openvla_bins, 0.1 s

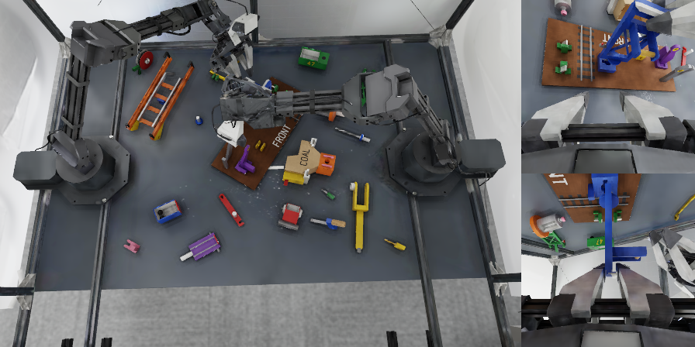R 9 -222 920, 37 -38 85, -85 -50 15, 13. L -48 -279 1013, 47 78 42, -52 63 -58, 43. Camera 968, -1 -30 -95

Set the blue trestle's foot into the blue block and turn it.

128 128 128 128 128 128 0 127 129 129 127 127 128 178
